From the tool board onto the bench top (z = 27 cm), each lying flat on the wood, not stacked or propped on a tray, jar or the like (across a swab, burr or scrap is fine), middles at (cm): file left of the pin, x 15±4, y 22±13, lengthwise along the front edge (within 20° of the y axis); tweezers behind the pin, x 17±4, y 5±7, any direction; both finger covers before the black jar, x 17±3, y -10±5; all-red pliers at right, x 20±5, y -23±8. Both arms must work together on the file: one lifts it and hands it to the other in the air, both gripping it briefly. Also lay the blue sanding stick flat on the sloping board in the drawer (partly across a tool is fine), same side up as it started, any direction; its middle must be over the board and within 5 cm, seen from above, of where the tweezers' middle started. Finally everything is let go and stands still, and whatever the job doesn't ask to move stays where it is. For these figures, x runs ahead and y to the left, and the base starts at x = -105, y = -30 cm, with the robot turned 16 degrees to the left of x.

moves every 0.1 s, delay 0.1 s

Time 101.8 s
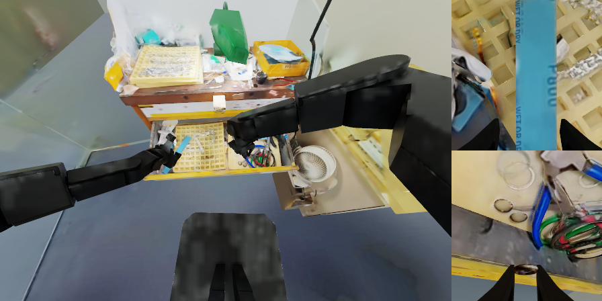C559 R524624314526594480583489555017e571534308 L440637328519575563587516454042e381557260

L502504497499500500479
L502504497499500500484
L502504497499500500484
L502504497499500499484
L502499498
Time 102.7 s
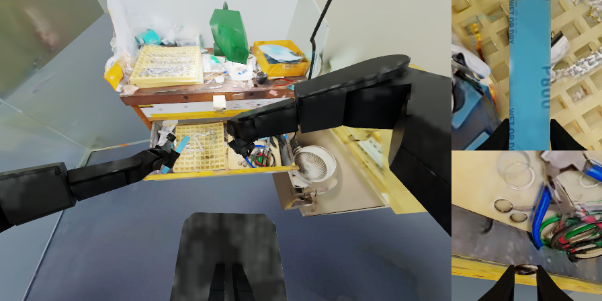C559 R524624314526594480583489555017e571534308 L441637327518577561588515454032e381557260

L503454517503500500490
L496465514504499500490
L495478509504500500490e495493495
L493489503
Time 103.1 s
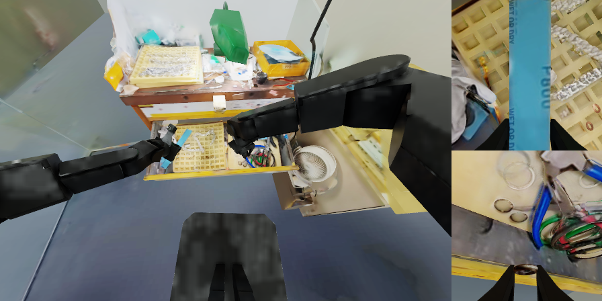C559 R524624314526594480583489555017e571534308 L444627330519577561587515454032e380554262

L493491503
L494493501
L494493501
L494494501
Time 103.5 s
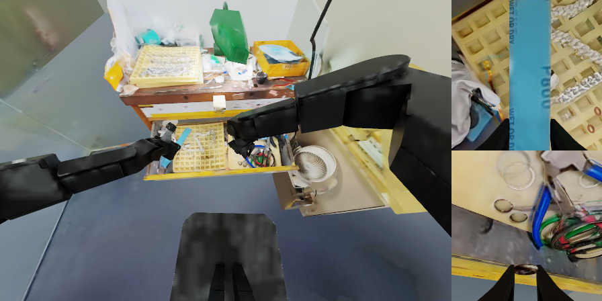C559 R524624314526594480583489555017e571534308 L444626331519576562588515454032e380554261

L496496501
L499497501
hold
hold
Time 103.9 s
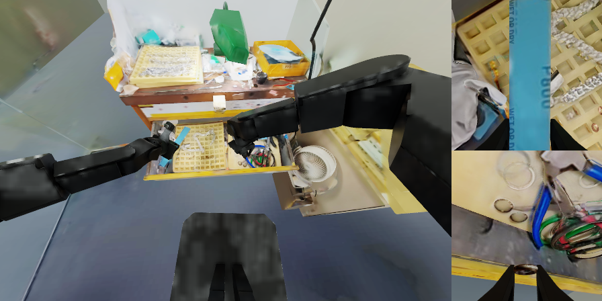C559 R524624314526594480583489555017e571533308 L442624331519576562588516455032e380553261

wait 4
R504486504502504502500 L514499501500497499490
R508473508504507504500 L529498501500493498490
R508473510504506504500 L540499500500496496490
R507471512505505504500 L554500498500499494490
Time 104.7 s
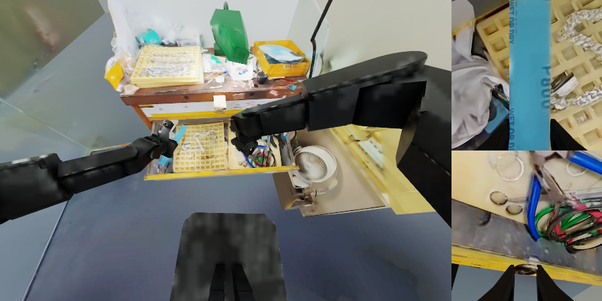C559 R526619315522595480587490549017e576531308 L443623332512576564591518463032e382555262

R506470509505506504500e517475498 L547500499500495496490
R510465510506507505500e521471496 L551502499499495495490
R508472512506504503500 L545503496499499495490
R506474508504505503500 L542503497500498496490e528524512
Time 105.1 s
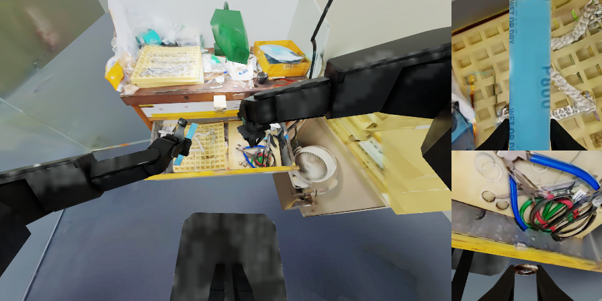C559 R530607319515598485591492540017e583522306 L458622333510575566594514470032e391565269

R507472508505507504500 L539503500500495498490
R509467510506507505500 L552506499498495495490
R507473511505505504500 L542504500499498496490
R505475512504504503500 L535506502499497498490
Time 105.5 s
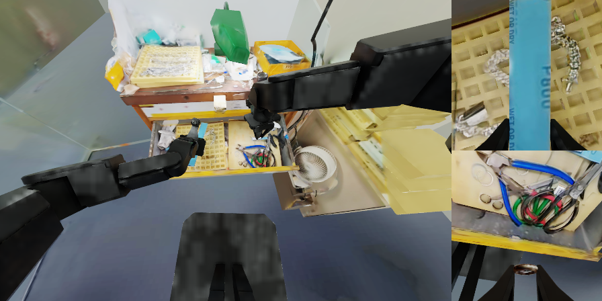C559 R533597322509599490595494530017e590517304 L472622332508574567597510477032e402573274

R506473513504506503500e512481494 L533506505500494500490
R509466518506508504500 L547505507500495498490
R506472516506505503500 L542502505
R506477514504504503500 L535503507500498499490
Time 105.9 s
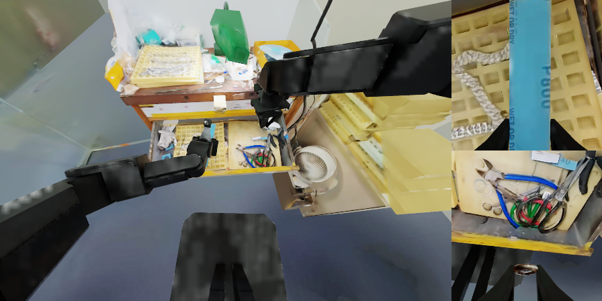C559 R536587327504600495598497522017e595511301 L484624333504574567599508485032e415579279

R507476516504505503500 L532505509500495500490e539513510
R509470523506508504500 L545506509500496499490e549516510
R506475520505506503500 L539505503499497497490
R506478522504506502500 L530508505499497499490
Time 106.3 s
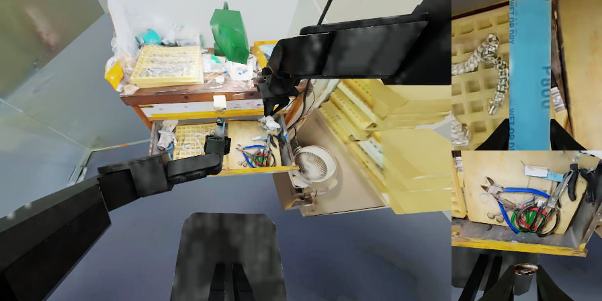C559 R538578332500600500599500516017e599506298 L496624336502573568599507490032e428583282

R508478528503507502500 L527510509499495500490
R509471535505509504500 L535511511500495499490
R507479527504507503500 L532504506e533510498
R504486528503505501500e493487501 L517508506
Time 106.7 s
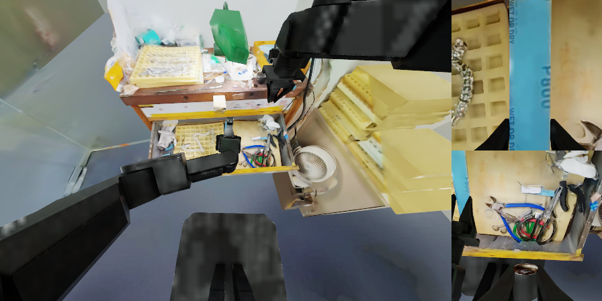C559 R540570340496600505599503510017e600503297 L505626339499573569600506495032e439585284

R501489534502504501500e485487505 L507513509
R502486545503505499500 L506514513498498501490
R499492529502504499500 L511507507
R497498529501503498500 L512506503
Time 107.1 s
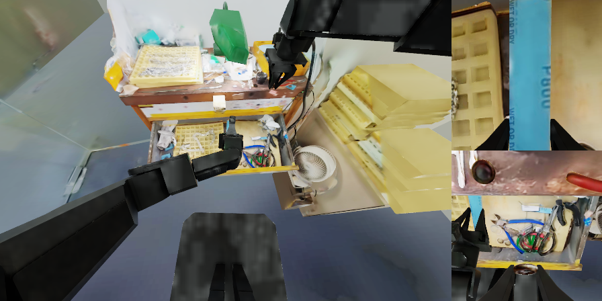C559 R541565351493600507600506506017e597499298 L506629343498573569600507497032e443587282

R496500534 L509507503
R493500542 L507509503
R496510533501503498500 L509507499498500499514
R501519524501503498500 L508505497498500499510
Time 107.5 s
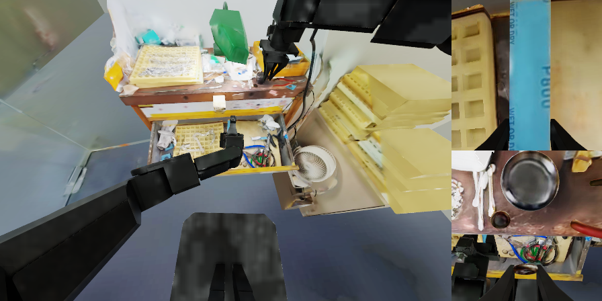C559 R537564362493599507600507506017e590499302 L507631345498572569600506497032e445587282

R504526511e488508506 L509492491498500499508
R503524505e491506504 L510480486
R501511502499501498514 L513468481501503499500
R499504504500500499507 L511463479503503499500
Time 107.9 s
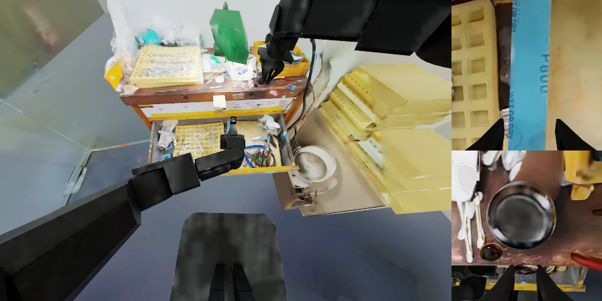C559 R538571365493600507600506504018e586501303 L508628341496575566600506499040e445587283

R499504503 L505474482502503500500e496495503
R501494495 L504477475501503500500e496497502
R503484487 L503479463
R503484477 L505482468499504500500
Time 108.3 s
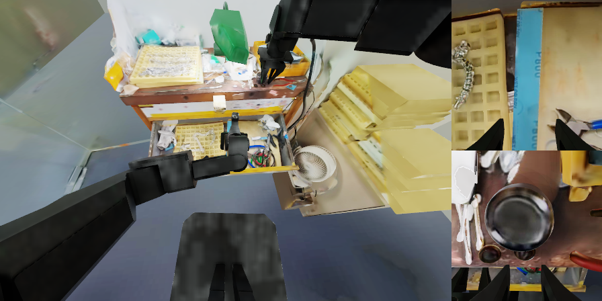C559 R538570365494600507600506503024e587501303 L508617331496574567600505500040e444584286

R506486475 L506482486502505501500e499495504
R505494475 L502486493e498510489
R502497479 L500500487497499499500
R499495486 L501502489
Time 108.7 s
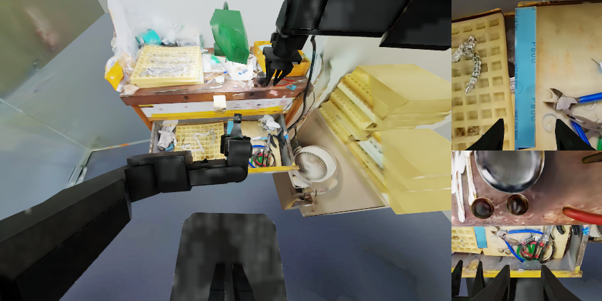C559 R541567355495600506600505503024e593498300 L508610326498572570600508495040e443583286

R500494490 L503505491496497496500
R500495492 L510496498499500497500e511515481
R501495492 L511492501e512514483
R501495493 L510500494498500496500
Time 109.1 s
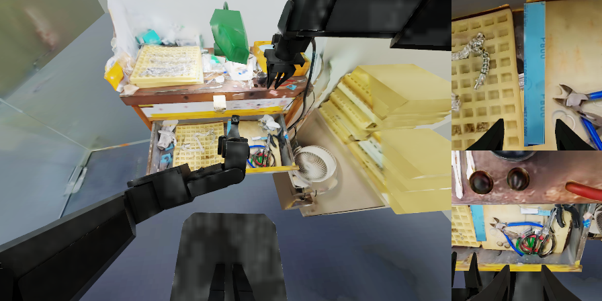C559 R541567351495600506600505504024e596497298 L506611325496573569600508497040e442593275

R501495493 L510500495
R501495493 L508497499
R501495494 L506497500e509511483
R500495497 L502498501e507511483
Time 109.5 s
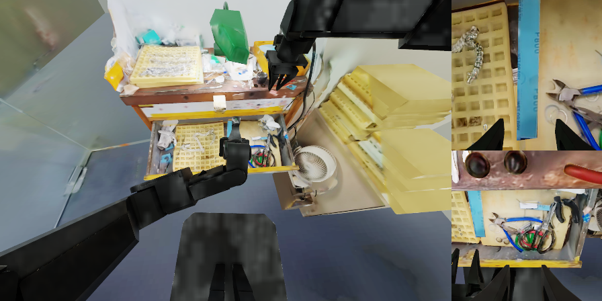C559 R542566348495600506600505504024e597497297 L508611324497573568600507496040e443595272

R499496500 L499502497498498498500
R499497501 L498501500
R500497501 L498499501
R500497501 L498499501
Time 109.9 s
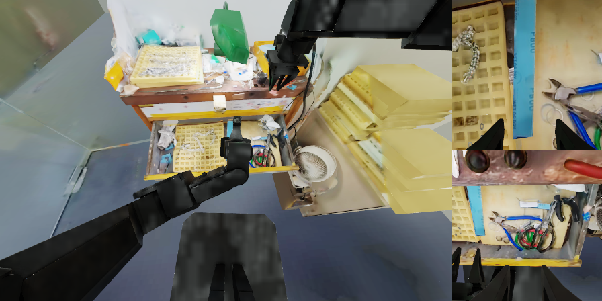C559 R542566347495600506600505505024e598497297 L509611323498574567600505497040e445597269

R500497501
R500497501
R500498501
hold
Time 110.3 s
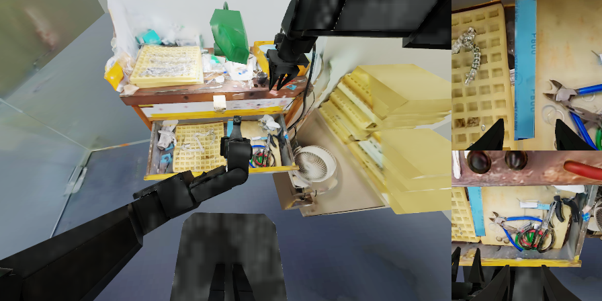C559 R542565347495600507600505505024e598497297 L508611323498574567600506496040e445597269

hold
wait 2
R490501511
R481502522
R484502521
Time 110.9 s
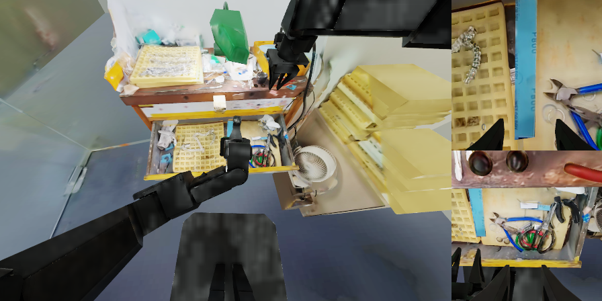C559 R541565349494600507600505505024e597497297 L508611323498574567600506496040e445598269

R485505520
R489509519
R490511521
R488510516
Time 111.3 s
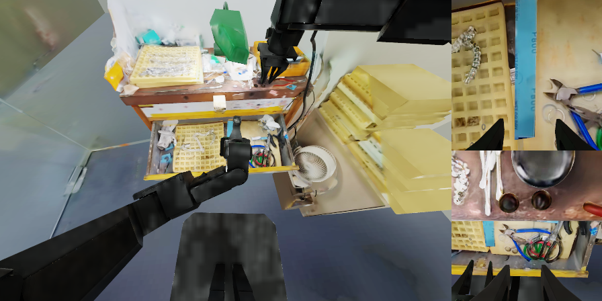C559 R535565356493599508600506505024e590497301 L508611323498574567600506496040e445598269

R493508512
R497510510
R498511509
R498512508
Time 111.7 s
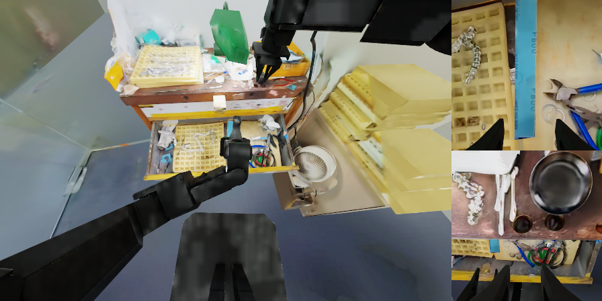C559 R532566361493599508600507505024e585498303 L508611323498574567600506496040e445598269

R497511508
R498511508
R498512508
R499512506
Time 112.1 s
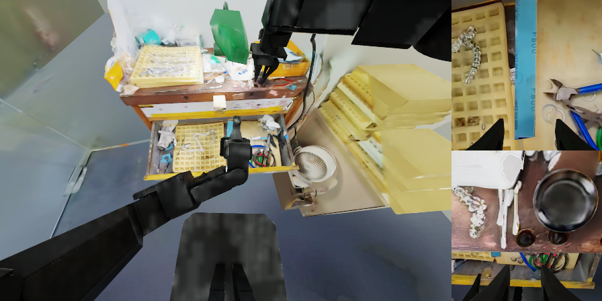C559 R531567363492599508600507505024e583500304 L508611323498574567600506496040e445598269

R500510503
R501508501
R501508501
R501508501
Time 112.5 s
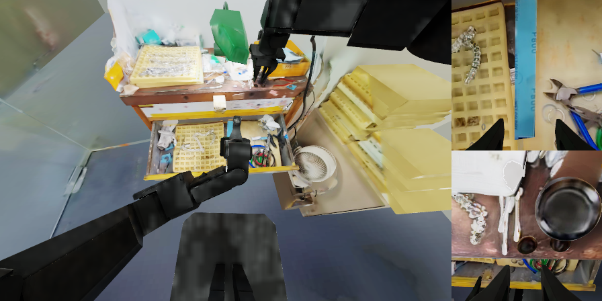C559 R531568364492599508600507504024e582500305 L508611323498574567600506496040e445598269

R501508501
R499506499
R499503500
hold
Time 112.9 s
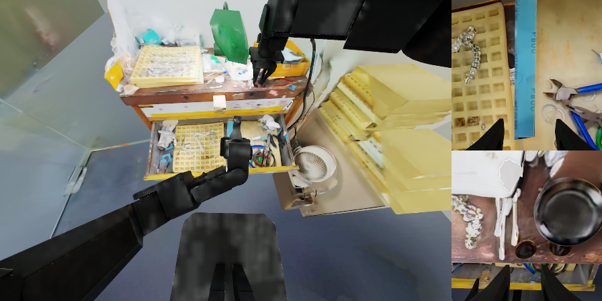C559 R531570364494600507600506504024e581501305 L508611323498574567600506496040e445598269

hold
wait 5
R500502500
R500505501
R500508501
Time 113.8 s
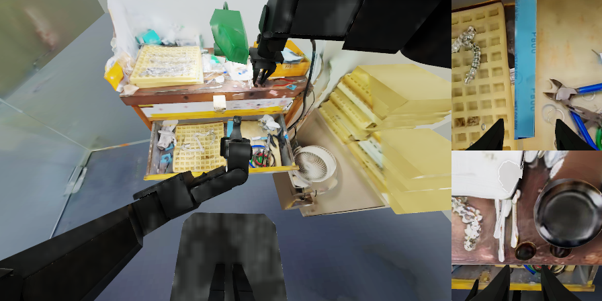C559 R531571364494600507600505504024e581501305 L508611323498574567600506496040e445598269

R500505501
R500504501
R500504502
R500504501
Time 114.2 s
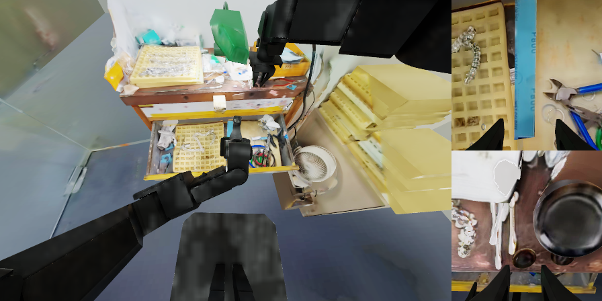C559 R531573365494600507600505504024e581503306 L508611323498574567600506496040e445598269

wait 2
R500498501
R500498500
R500498500
R500498500
R500498500
hold
R502499500
R503499500
R505499500
R506500500
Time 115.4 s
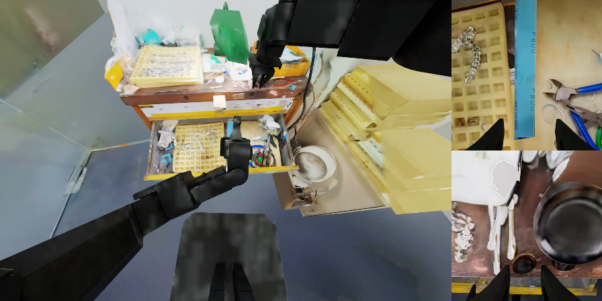C559 R531574365494600507600505504024e581504306 L508611323498574567600506496040e445598269

R505500500
R505500500
R505499500
R505500500
R505500500
R504500500
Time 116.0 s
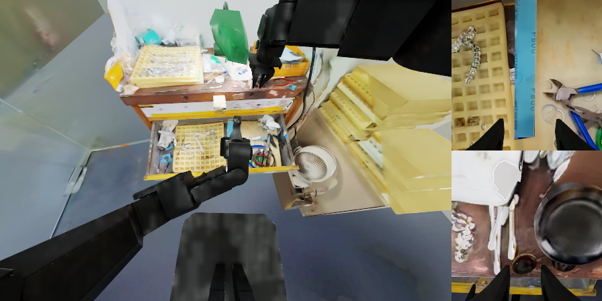C559 R531574365494600507600506505024e581504306 L508611323498574567600506496040e445598269

R503499500
hold
hold
hold
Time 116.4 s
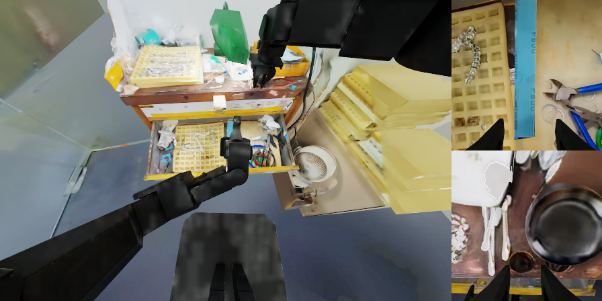C559 R532574365494600507600505504024e582503305 L508611323498574567600506496040e445598269

R500493496
R500486493
R505478482500499500505
R509471475501499500505
R507478477501498501506
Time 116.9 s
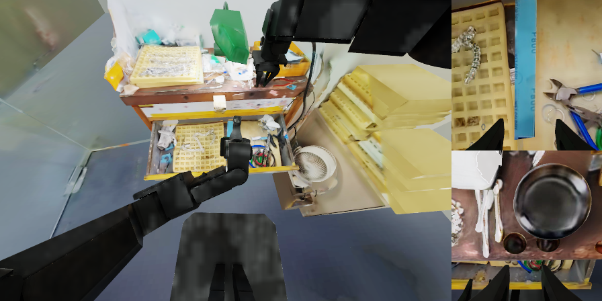C559 R535570361496600508600504503026e585501304 L508611323498574567600506496040e445598269

R501489483500497502500
R496495487
R496494490
R497495491
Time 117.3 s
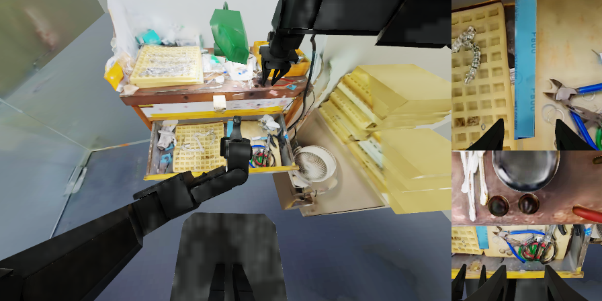C559 R538567356496600508600503504030e591498301 L508611323498574567600506496040e445598269

R497493492
R497492492
R495491495
R494492497
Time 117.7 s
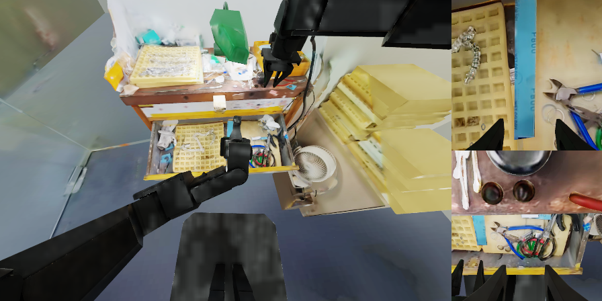C559 R539567353496600507600503504030e593497300 L508611323498574567600506496040e445598269

R494493498
R494494498
R496495500
R498497500
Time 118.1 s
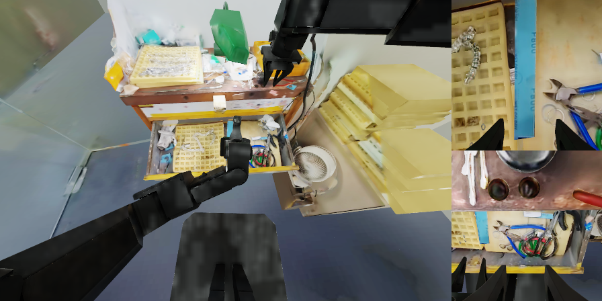C559 R538565353495600508600505505030e593497299 L508611323498574567600506496040e445598269

R499498500
hold
hold
hold
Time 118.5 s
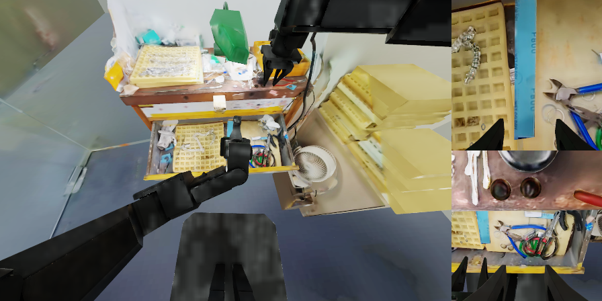C559 R538565353495600508600505505030e593497299 L508611323498574567600506496040e445598269

hold
hold
hold
hold
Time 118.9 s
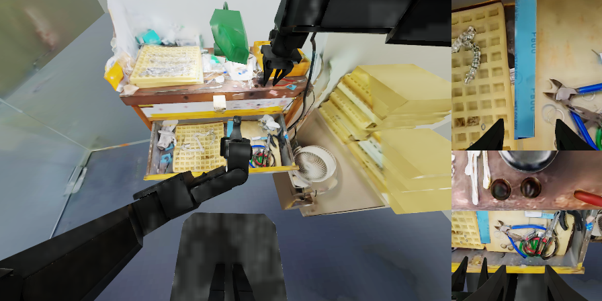C559 R538565353495600508600505505030e593497299 L508611323498574567600506496040e445598269

hold
hold
hold
hold
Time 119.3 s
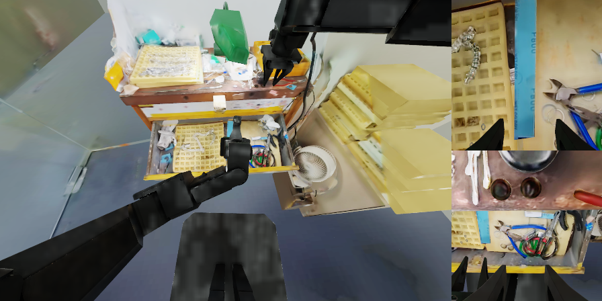C559 R538565353495600508600505505030e593497299 L508611323498574567600506496040e445598269

done
